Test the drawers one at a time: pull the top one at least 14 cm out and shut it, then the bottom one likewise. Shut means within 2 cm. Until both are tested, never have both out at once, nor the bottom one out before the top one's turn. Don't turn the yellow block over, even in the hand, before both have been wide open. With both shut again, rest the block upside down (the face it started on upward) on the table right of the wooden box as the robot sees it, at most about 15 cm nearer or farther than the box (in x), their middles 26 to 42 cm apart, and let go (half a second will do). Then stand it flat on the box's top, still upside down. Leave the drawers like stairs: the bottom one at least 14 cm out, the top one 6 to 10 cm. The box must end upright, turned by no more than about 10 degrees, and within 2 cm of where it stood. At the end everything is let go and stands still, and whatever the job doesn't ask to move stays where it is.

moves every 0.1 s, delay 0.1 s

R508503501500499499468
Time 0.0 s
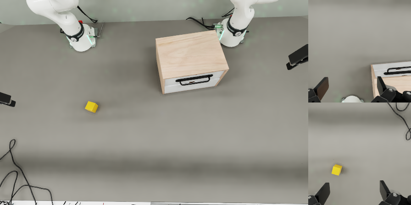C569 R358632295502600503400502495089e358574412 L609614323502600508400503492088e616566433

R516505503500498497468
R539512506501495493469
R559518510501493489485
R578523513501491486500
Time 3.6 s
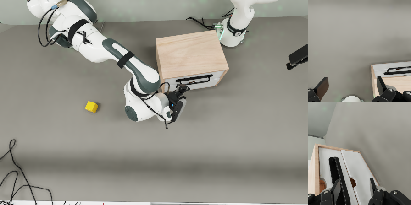C569 R534694337570553548474581448057e405628387 L609614323502600508400503492088e616566433

R508494497501502497500
R508494497501502497500
R508494497501502497500
R508494497501502497500
R508494498501502497500
R507495498501502497500
R505497499
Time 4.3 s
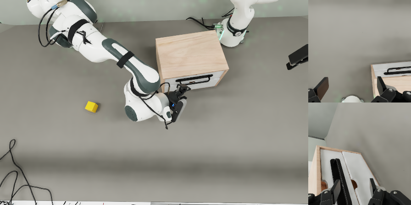C569 R535693336571552547475582448057e405628387 L609614323502600508400503492088e616566433

R503498499
R503499499
R502499499
R502499500
R502498500
R502498500
R502498500
R502498500
R502498500
R502499500
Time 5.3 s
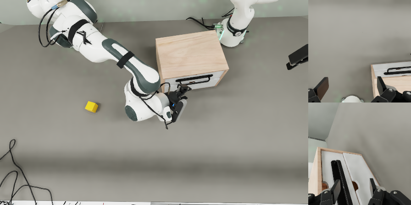C569 R536693336572551547475582449057e405628387 L609614323502600508400503492088e616566433

hold
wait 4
R500500503
R500501507500499500500
R499505519500498500500
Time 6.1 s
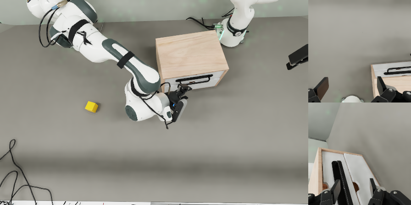C569 R537693336573550547476582449057e405628387 L609614323502600508400503492088e616566433

R498508529500497500500
R497515534500497501500
R494518535500497502500
R491517528499498502500
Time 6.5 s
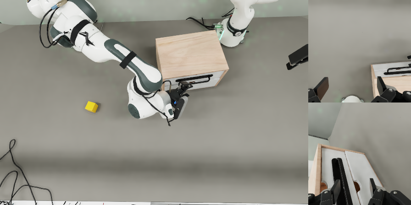C569 R539696342573548549479583449057e406628388 L609614323502600508400503492088e616566433

R489516520499499503500
R488513513499499503500
R487513509499499503500
R485518509499499503500
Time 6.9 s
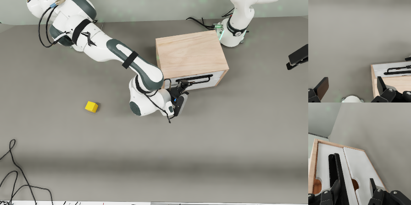C569 R539700346573548549480583449057e406626388 L609614323502600508400503492088e616566433

R484522509499499504500
R484525503499500505500
R484528498499500505500
R484529484500506506500
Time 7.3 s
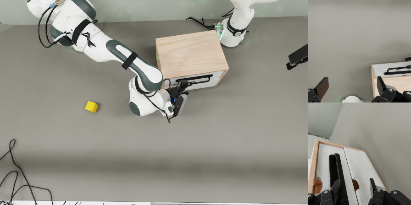C569 R539700346574546549481584449057e405626388 L609614323502600508400503492088e616566433

R485531470501512507500
R485528464501515508500
R485526465501516509500
R484510476500511508500
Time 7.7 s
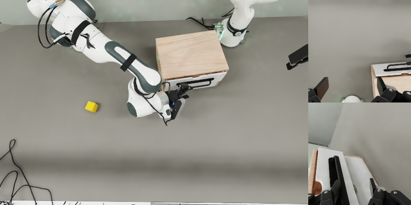C569 R539700339578546542475585453057e405626388 L609614323502600508400503492088e616566433

R483495485500506508500
R473476492498500507500
R463458497496495506500
R448450505494489504500
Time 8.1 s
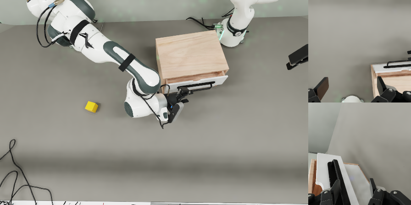C569 R538697333580547536471584454057e404624387 L609614323502600508400503492088e616566433

R433452514492483504500
R430469525492483505500
R434485534494485505500
R450505537496490506500
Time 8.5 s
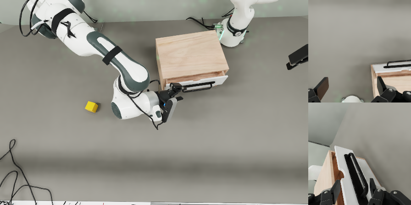C569 R527682332577548542479581446057e397614387 L609614323502600508400503492088e616566433

R463518538497493506500
R475526531499495506500
R481529522499497505500
R484525513499499504500
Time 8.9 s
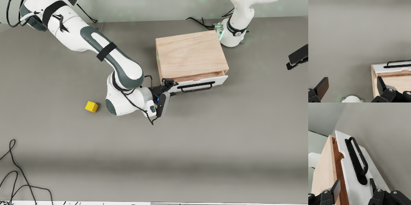C569 R519686339573550546481580443057e393606389 L609614323502600508400503492088e616566433

R486520507499499503500
R487516504
R487517503
R487520498
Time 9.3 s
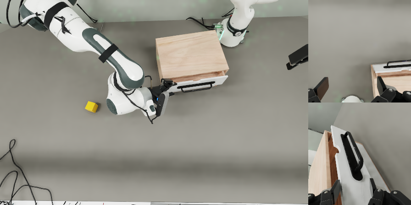C569 R518690341573551546481579442057e393607389 L609614323502600508400503492088e616566433

R487523493499500503500
R489524478499503503500
R490525463498506503500
R492524444497511503500
R493524432496514504500
R493524431496515505500
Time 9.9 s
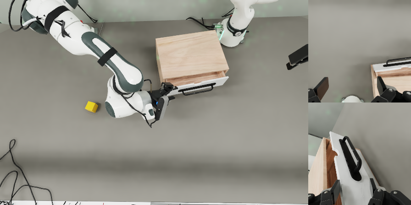C569 R519690333576550541479579442057e393610387 L609614323502600508400503492088e616566433

R493524434497514505500
R492524450497511506500
R491525464498507506500
R491522478498504506500
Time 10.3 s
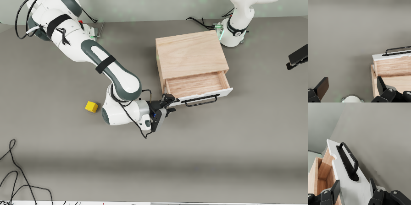C569 R520690317581550530473578444057e394616384 L609614323502600508400503492088e616566433

R492519487498503507500
R492516491498502507500
R492514493499502507500
R492514495499501507500
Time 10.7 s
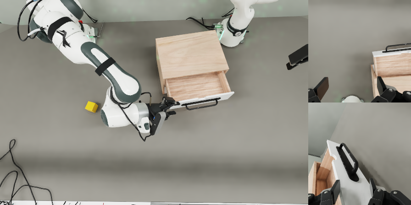C569 R520690314582550528472578444057e395618384 L609614323502600508400503492088e616566433

R492514495499501507500
R492514495499501507500
R492514495499501507500
R492514495499501507500
R492514496499501507500
R492514496499501507500
R492514496499501507500
R492514496499501507500
R492514496499501507500
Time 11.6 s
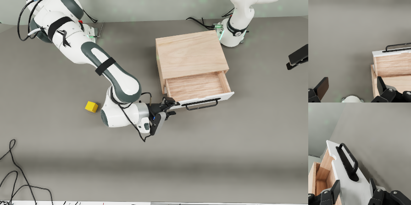C569 R520690313582550528471578445057e395618384 L609614323502600508400503492088e616566433

R492514496498500506500
R493513498498500505500
R493513498498499504500
R493513499499499504500
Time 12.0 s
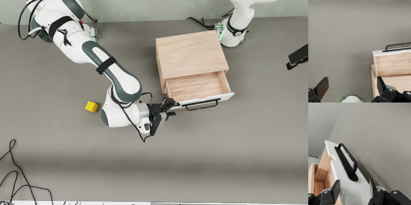C569 R520690313581552527469577445057e395618384 L609614323502600508400503492088e616566433

R493513499499499504500
R493513499499500504500
R493513499499500504500
R493513499499500504500
R493513499499499504500
R493513499499499504500
R493513500499499504500
R494512500499499503500
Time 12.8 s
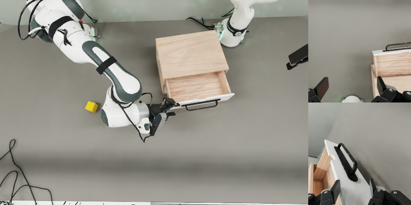C569 R520690312581553527468577445057e395618384 L609614323502600508400503492088e616566433

R494512500499499503500
R494512501499499503500
R494512501499499503500
R494512501499499503500
R494512501499499503500
R494512501499499503500
R494512501499499503500
R494512501499499503500
R494512501499499503500
R495507501499499503500
R495503502499499503500
R496495507499497503500
R496487512500495503500
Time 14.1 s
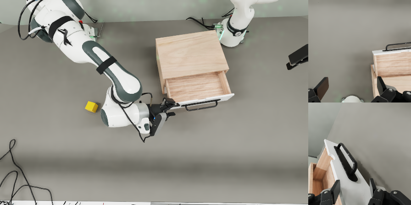C569 R520690312580553527468577444057e396618384 L609614323502600508400503492088e616566433

R495486517501493502500
R495485522502492502500
R496491522503493501500
R497497519503494500500
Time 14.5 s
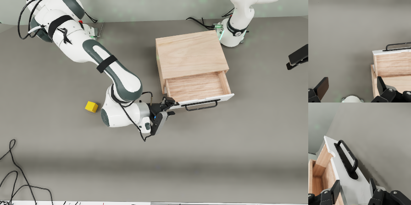C569 R519690314578555529469576442057e396618384 L609614323502600508400503492088e616566433

R497502516502495500500
R497505514502496500500
R497508513502496500500
R496511513502496500500
R496514511502496500500
R495518510502496500500
R495519503501498500500
R496521496501501500500
R496521490500504500500
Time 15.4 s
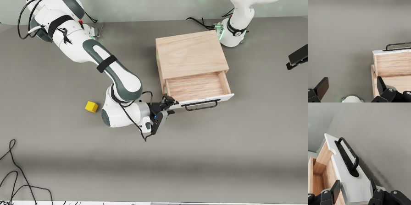C569 R519690315578555530469576443057e396618384 L609614323502600508400503492088e616566433

R496521484499507500500
R496520486499507500500
R496519491500505500500
R496516498
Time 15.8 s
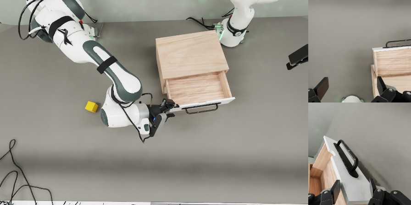C569 R519691310580555525466575443057e396618384 L609614323502600508400503492088e616566433

R497513502
R497511503
R498509504
R498509504
R498509504
R498509504
R498509504
R498509504
R498509504
R498509504
R498509504
R498509504
R498509504
R498509504
R498509504
R498509504
R497501504
R497494504
R497482498503503500500
R497470492505505499500
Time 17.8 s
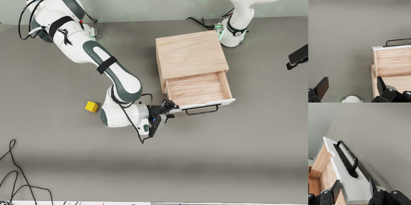C569 R519691309580555524465575444057e396618384 L609614323502600508400503492088e616566433

R498469478508509498500
R500470468510512496500
R503490472509510495500
R507511479508508494500
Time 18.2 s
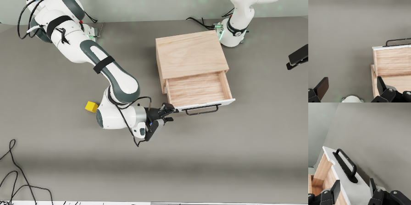C569 R518687303581555519459577451057e395619384 L609614323502600508400503492088e616566433

R510530499508502494500
R513538515508498494500
R515526538510492494500
R517510556511488493500
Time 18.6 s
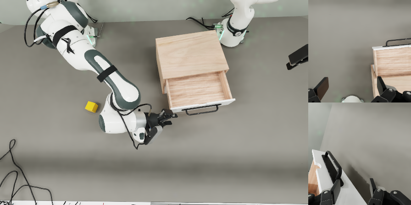C569 R517699302581555520457580458057e396626382 L609614323502600508400503492088e616566433

R513497569513483494500
R508491579515479496500
R502492586513478499500
R497495588511478501500
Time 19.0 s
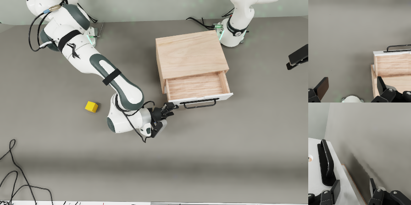C569 R520705319578551538463585462057e398629382 L609614323502600508400503492088e616566433

R493497586507482502500
R490495584505486501500
R488492575503490500500
R487491566502493500500
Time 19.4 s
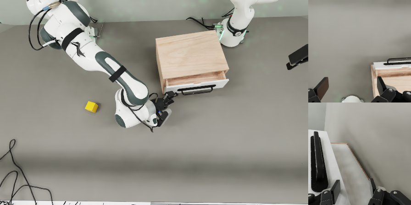C569 R520710338570549552466587464057e398626383 L609614323502600508400503492088e616566433

R488492551501496499500
R490494540501497498500
R493497528501498497500
R496499519501499496500
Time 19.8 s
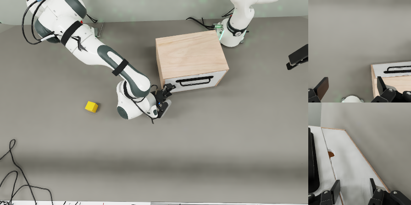C569 R517713350566551555465586462057e398619385 L609614323502600508400503492088e616566433

R497503515501499496500
R496507513501499496500
R495512512501499497500
R494517511501499497500
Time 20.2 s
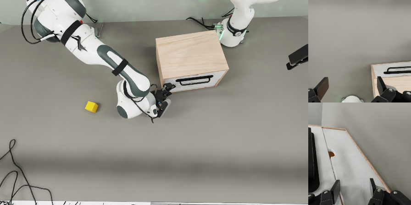C569 R517713350567551555466586462057e397618385 L609614323502600508400503492088e616566433

R493521507501499497500
R493525504501499497500
R494527495
R494529486501501497500
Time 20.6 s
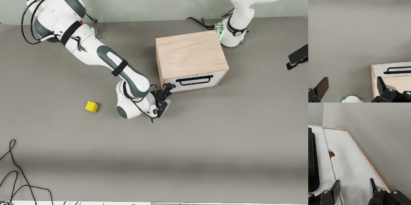C569 R517713350567550555467587463057e397619385 L609614323502600508400503492088e616566433

R496529471500505496500
R498530459499509495500
R499529449496512495500
R499529443492515495500
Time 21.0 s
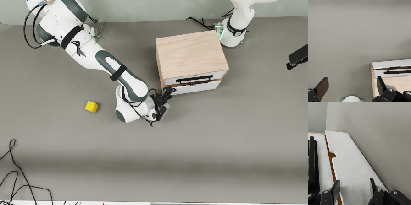C569 R518713343572546552468588465057e397622383 L609614323502600508400503492088e616566433

R499528439489516496500
R499528440487516497500
R498527442487516499500
R498527444488516500500
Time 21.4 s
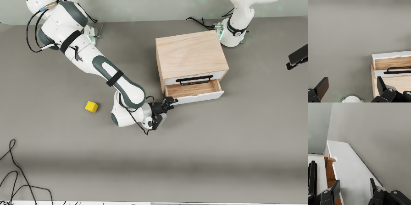C569 R521713326581546536467587463057e397626382 L609614323502600508400503492088e616566433

R497527454490513501500
R496528463491511501500
R495527477494507501500
R495525487496504501500
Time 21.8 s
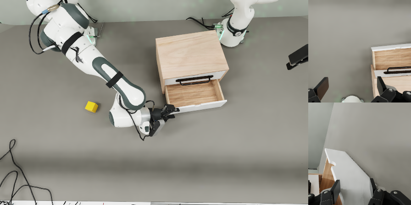C569 R522713313585548521462584460057e397629381 L609614323502600508400503492088e616566433

R495519494497502501500
R496512496
R497509498
R498506499
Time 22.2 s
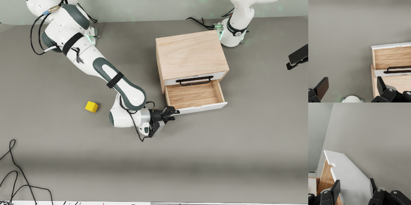C569 R522713311585549519461583460057e398629381 L609614323502600508400503492088e616566433

R497508501
R497509502
R497510503
R497510503
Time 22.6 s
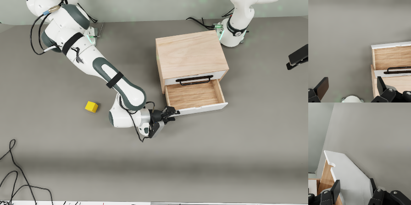C569 R522713310585549518461583460057e397629381 L609614323502600508400503492088e616566433

R497510503
R497510503
R497510503
R497510503
R497510503
R497510503
R497510503
R497510503
R497510503
R497505507500499501500
R497500512501497500500
R497492527506492498500
R496484543511487496500
R495481563517480493500
R493478573521477492500
R492478579523477492500
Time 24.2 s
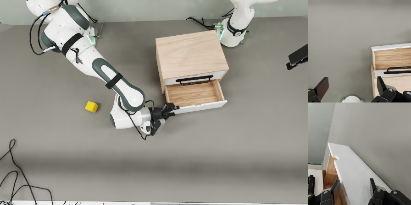C569 R522712320584545532468587463057e397630381 L609614323502600508400503492088e616566433

R492480581523478493500
R494482575518483494500
R495482570514487495500
R495481559510491496500
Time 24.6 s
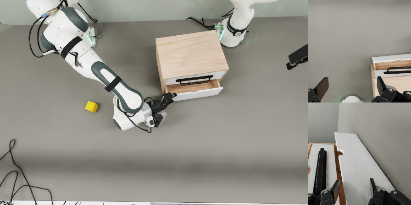C569 R519712339577534554476594475057e395631380 L609614323502600508400503492088e616566433

R493479552507493496500
R490475540504495496500
R488473530502496496500
R484470510501497496500
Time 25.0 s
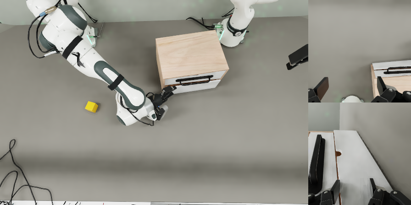C569 R519713350574531560477595479057e395629380 L609614323502600508400503492088e616566433

R480468492501498496500
R469466476501497497532
R458466465500496499532
R441469465499493503530
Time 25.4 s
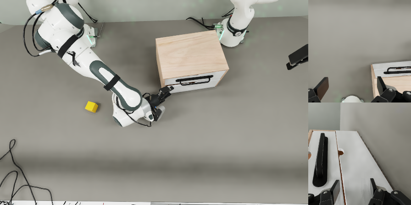C569 R514711346574531560478595478064e392626379 L609614323502600508400503492088e616566433

R429471470497491507518
R416473481496488511506
R409474489495486514500
R406475494494485516500
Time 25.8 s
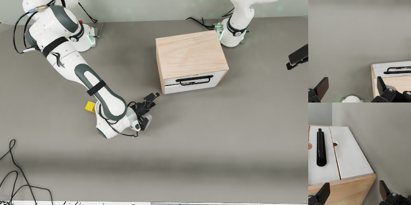C569 R492710334566541563471591472088e386624377 L609614323502600508400503492088e616566433

R405476497493485517500
R408480500492483521500
R411483503491481524500
R418488504488477530500
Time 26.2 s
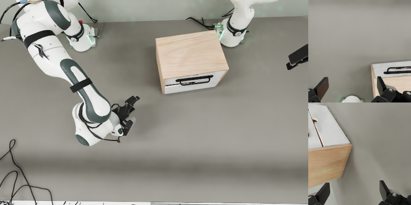C569 R463709328545560567458580457088e381617377 L609614323502600508400503492088e616566433

R425491504486474534500
R431493503485472537500
R434494502484471539500
R433496500484471539500
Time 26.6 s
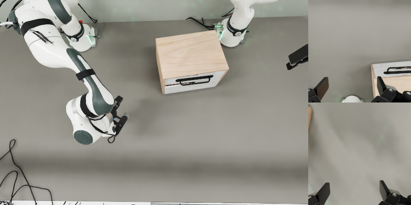C569 R437711325503580560448553433088e385612381 L609614323502600508400503492088e616566433

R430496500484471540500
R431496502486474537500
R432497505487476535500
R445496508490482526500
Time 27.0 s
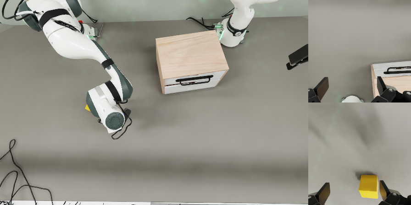C569 R417714319453580536458516411088e394610388 L609614323502600508400503492088e616566433

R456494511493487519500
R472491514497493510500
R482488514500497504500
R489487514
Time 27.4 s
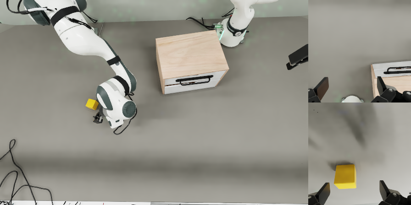C569 R407716318433571521470499405088e399608392 L609614323502600508400503492088e616566433

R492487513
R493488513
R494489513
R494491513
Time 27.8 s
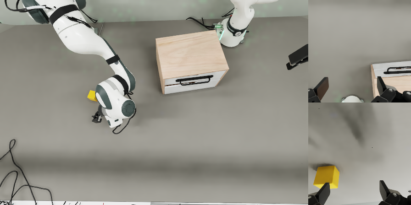C569 R406715318432571520470499405088e398606393 L609614323502600508400503492088e616566433

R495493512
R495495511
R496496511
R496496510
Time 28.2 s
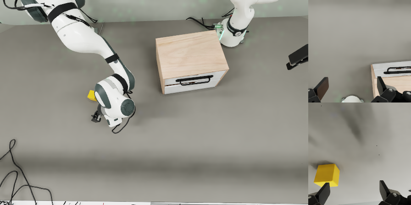C569 R405714319433571520470499405088e398605393 L609614323502600508400503492088e616566433

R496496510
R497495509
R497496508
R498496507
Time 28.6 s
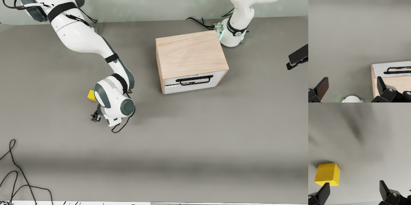C569 R405714320432571521470499405088e398605394 L609614323502600508400503492088e616566433

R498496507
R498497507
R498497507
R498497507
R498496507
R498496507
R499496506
